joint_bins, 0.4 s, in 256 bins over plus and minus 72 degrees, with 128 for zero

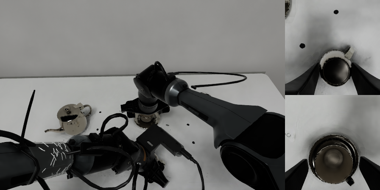R joints 36 143 -120 -11 55 32, 469 -14 41, 32 4 -95, 14 -99 1, 81. L joints -46 117 -66 4 20 -3, 300 -16 22, 25 -27 -93, -73 -68 0, 53. Camera 86 -3 538, 68 0 -73, -2 -100 -2

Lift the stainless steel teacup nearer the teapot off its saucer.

128 129 127 128 128 128 209 128 128 128 128 128 128 86
